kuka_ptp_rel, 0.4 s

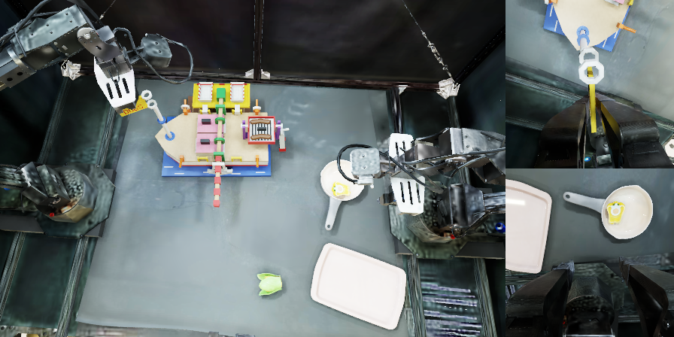R joints -5 -38 34 1 83 -4, 13 -276 233, 1 16 -99, 100 0 1, 47. L joints 37 -18 10 -1 95 10, 161 265 277, 0 -3 -100, -90 -43 1, 4. Camera -208 -18 899, 35 2 -94, 6 -100 0

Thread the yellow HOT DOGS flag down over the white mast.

R: GRIP(47.4)
L: PTP_REL {A1 0.40, A2 0.00, A3 0.03, A4 0.00, A5 -0.01, A6 0.40}
L: GRIP(0.0)
